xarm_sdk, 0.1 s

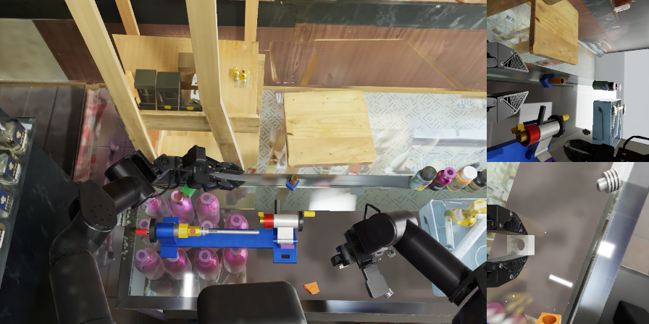R 298 -304 17, 3 1 -100, -35 93 0, 29. L 517 9 111, 8 -88 -47, -100 -9 -1, 28. Camera 52 12 1342, 39 -1 -92, 2 -100 2
right.set_servo_cartesian([298.0, -304.3, 17.2, 179.9, 1.7, -159.2])
right.set_gripper_position(239)
left.set_servo_cartesian([516.7, 8.9, 111.0, -179.2, -61.9, -85.5])
left.set_gripper_position(228)

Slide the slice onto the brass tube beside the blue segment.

right.set_servo_cartesian([297.7, -304.0, 23.3, 180.0, 1.6, -159.2])
right.set_gripper_position(0)
left.set_servo_cartesian([516.8, 9.0, 110.9, -179.3, -61.9, -85.4])
left.set_gripper_position(227)
